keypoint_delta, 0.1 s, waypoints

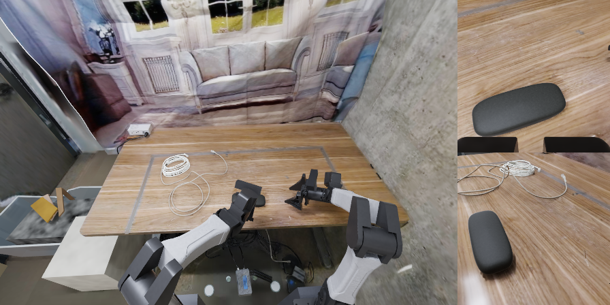R 269 778 484, -84 34 43, 46 -1 89, 74. L 65 734 392, 31 60 73, 92 -1 -38, 0. Camera 841, -1 71 70, 100 2 0

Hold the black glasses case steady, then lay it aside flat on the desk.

R498514501497493489490499492 L505519498495505497495504497
